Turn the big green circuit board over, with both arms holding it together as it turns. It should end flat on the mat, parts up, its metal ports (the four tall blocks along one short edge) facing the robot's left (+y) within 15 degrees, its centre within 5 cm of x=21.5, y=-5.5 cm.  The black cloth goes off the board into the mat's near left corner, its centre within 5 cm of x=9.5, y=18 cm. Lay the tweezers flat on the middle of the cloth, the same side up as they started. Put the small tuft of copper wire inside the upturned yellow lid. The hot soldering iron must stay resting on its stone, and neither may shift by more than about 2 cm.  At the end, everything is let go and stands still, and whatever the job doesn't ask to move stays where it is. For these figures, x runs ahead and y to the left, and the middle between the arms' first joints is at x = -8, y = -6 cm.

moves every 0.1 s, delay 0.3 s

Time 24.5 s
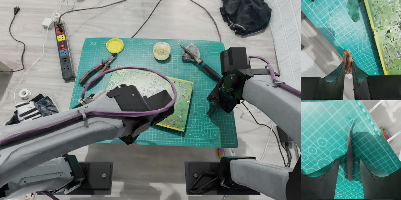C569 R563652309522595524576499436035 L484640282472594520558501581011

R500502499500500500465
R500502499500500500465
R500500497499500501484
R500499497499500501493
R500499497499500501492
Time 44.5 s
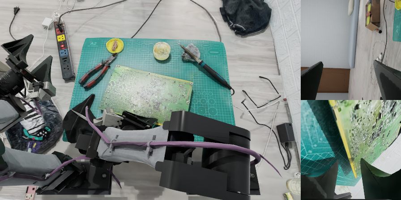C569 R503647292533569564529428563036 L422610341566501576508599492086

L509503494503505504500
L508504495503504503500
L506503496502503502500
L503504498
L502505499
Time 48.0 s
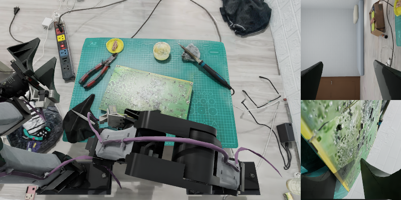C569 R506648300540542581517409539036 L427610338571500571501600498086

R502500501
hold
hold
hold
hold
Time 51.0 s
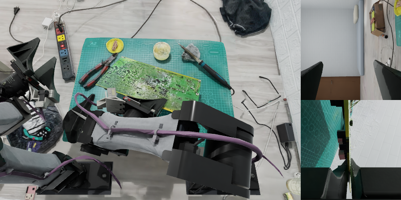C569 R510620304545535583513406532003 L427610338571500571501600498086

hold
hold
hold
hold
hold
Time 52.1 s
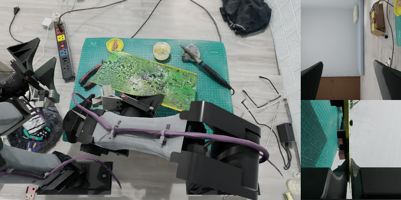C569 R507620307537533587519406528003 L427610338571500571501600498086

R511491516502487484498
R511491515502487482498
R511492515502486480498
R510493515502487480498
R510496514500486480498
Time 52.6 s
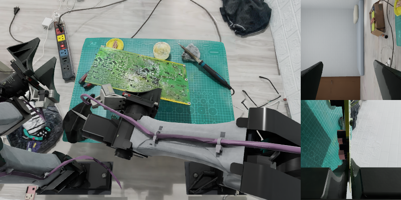C569 R506619312519530594522406525003 L427610338571500571501600498086

R507500514499486482498
R502503515498484485498
R496504520499478488498
R491505525500472490498
R487505529501467490498
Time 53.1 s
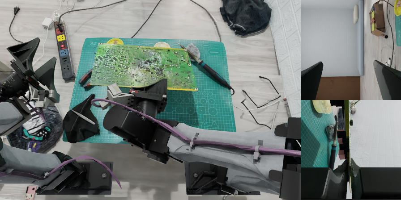C569 R511616318510520597511402519003 L427610338571500571501600498086

R481505530501463490498
R473504530501458493498
R466501529502455496498
R460497528504452500498
R456494526505451503498
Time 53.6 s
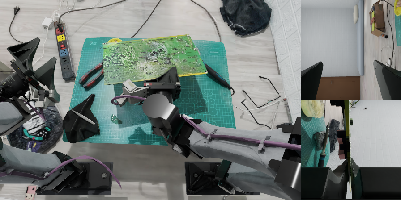C569 R518617329494517598499401517003 L427610338571500571501600498086

R454496525505449503498
R452500522504448502498
R451497521504447503498
R448486522507447505498
R447474524510446508498
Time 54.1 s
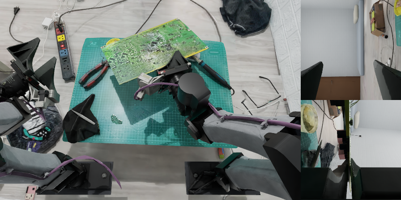C569 R521619343464517592493401515003 L427610338571500571501600498086

R448468523512446509498
R452471519511446509498
R455477515509446508498
R459481508508449506498 L515504502500504500500
R463483502507452505498 L529508504500509500500
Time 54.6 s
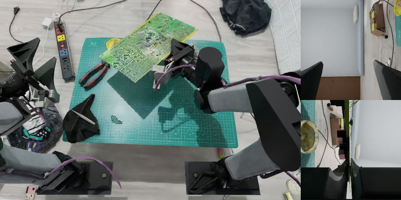C569 R517621360434514573493401513003 L427610338571500571501600498086

R467485496506455505498 L538511506499512500500
R470487496506457505498 L541514503499513500500
R474489496506458504498 L542513501499513500500
R478491495505461504498 L539513499499512500500
R481493488505466503498 L528511498499508499500
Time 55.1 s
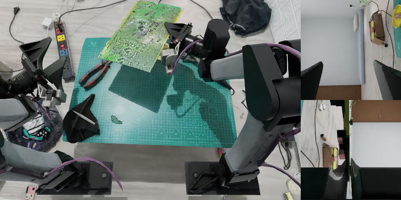C569 R512618372413507548496400508003 L437612340579501562500600499086

R484495484504468503498 L523511497498507499500
R485496484503469503498 L521512495497506498500
R486497485502470502498 L522512494496506498500
R489499484501472502498 L520511494495505498500
R490498482503474502498 L517511494495505497500
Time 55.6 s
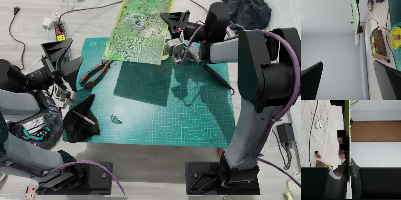C569 R509616378405503530497400503003 L448614341586501551498600502086

R491498482503475502498 L515510493496504498500
R492499481502476502498 L513510493496504498500
R492500481502476502498 L513511493494503497500
R493502481501477502498 L513510494494503497500
R494503481500478501498 L512510494494503497500
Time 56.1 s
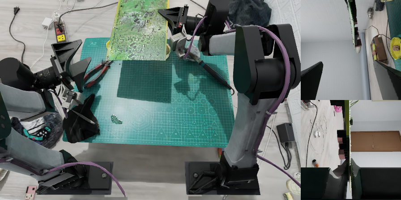C569 R507615381402503522498400503003 L454615340589501545498600503086

R494503480500479501498 L509510494494502497500
R495502479501480500498 L506509494493501497500
R495503479501481500498 L505509494493501497500
R496503479501482500498 L505508494494501497500
R496499479504482501498 L505508494494501497500
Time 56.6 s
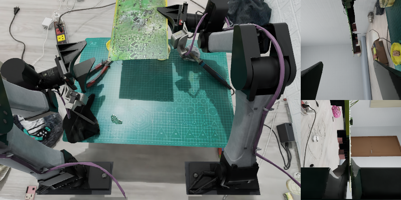C569 R507614382401501517499400503003 L456616340590500543498600504086

R496498479504482501498 L504507495495501498500
R496499478502482501498 L502505497496500499500
R495503477500484501498 L501502499
R494504478499485500498 L501496499503500501500
R494505480497487500498 L500492500506500502500
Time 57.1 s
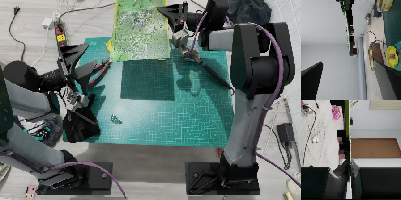C569 R507614382401501514499400501003 L457619339591501542501600495086

R495502484498490500498 L500495500503500501500
R496498487501492500498
R497498491501494500498
R498499494501496500498
R499498497
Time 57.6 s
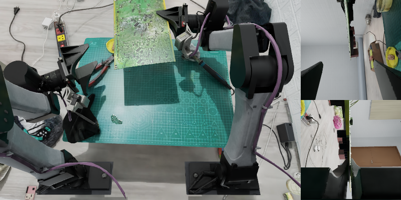C569 R506616378400501504499400502003 L458618339591500542500600500086

hold
hold
hold
hold
hold
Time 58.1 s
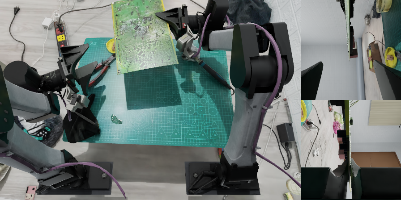C569 R506616377400501500499400501003 L458618339591500542500600498086

R500498501
R500498501
R500498501
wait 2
R501499501 L515500501500506500500
R502499501 L530500501500512500500
R502499500 L526499502500511500500
R503499500 L526498501501510501500
R504499500 L530498498501511501500
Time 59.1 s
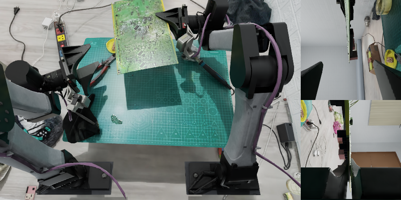C569 R506616377400501500499400502003 L463618338593500537501600497086

R504499500 L525496498503510501500
R505498500 L525492496507510502500
R506498500 L529491493507511501500
R506498500 L525491494507509501500
R505498500 L522490494506509501493
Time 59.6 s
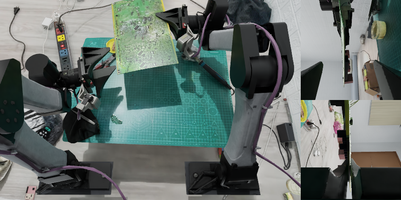C569 R506616377400501500499400502003 L474620336597501524501600492086

R503497499 L520490494506508500493
R502497499 L522490493505509500495
R502497499 L514490497505506500500
R502497499 L511492498503505500487
R502497499 L510492498503504500487
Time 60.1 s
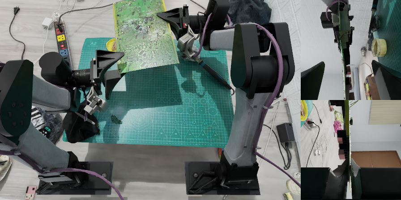C569 R507616377400501501499400502003 L485619331599501511500600495080

R502497499 L511492497503505500492
R501497499 L509491498503504500500
R500497498 L507491499503504500490
R500497498 L507490499504504500490
R500497498 L507489499504504500495
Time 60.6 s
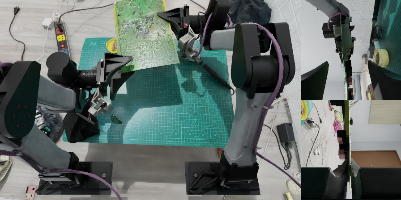C569 R508616377400501501499400502003 L490619329600501505500600495067

R500497499 L508489499504504500500
R500498499 L506489500504503500500
R500498500 L503489502505502500500
R500498500 L501488503505501500500
R500498500 L500488504506501500460
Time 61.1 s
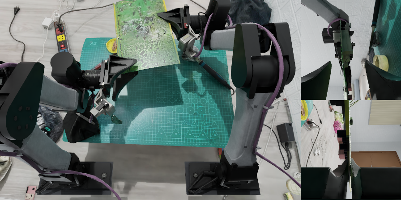C569 R508616377400501501499400502003 L493619327600501501499600493057

R500498500 L500488504507501500460
R500498500 L500489504507501500460
R500498500 L500491502506501500482
R500497500 L500495501503500500493
R498498499
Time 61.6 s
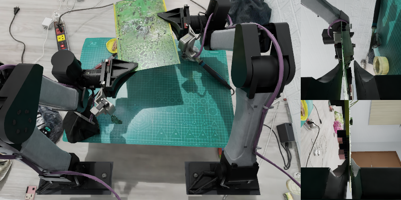C569 R508616377400501501499400502003 L493617327600501501499600496008

R499498499
R499499499
R499499499
hold
hold
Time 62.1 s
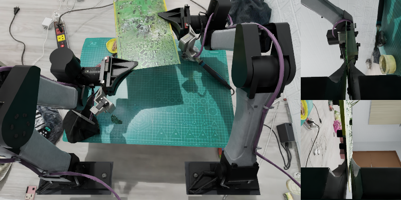C569 R508616377400501501499400502003 L493616328600501501499600499004

hold
R500498501496500500497 L500493501495500500497
R500497503492500500497 L500485503491500500497
R500494504486500500497 L500472506485500500497
R500492505481500500497 L500462509480500500497
R500493504485500500497 L500469507483500500497
R500493502483500500497 L500467508482500500497
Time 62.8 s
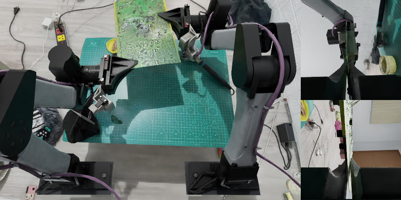C569 R508616378400501501499400509003 L493612328600501500499600492004

R500495501480500500497 L500465509480500500497
R500497501483500500497 L500472507483500500497
R500494499483500500497 L500469508482500500497
R500495497480500500497 L500464509479500500497
R500496497483500500497 L500472507482500500497
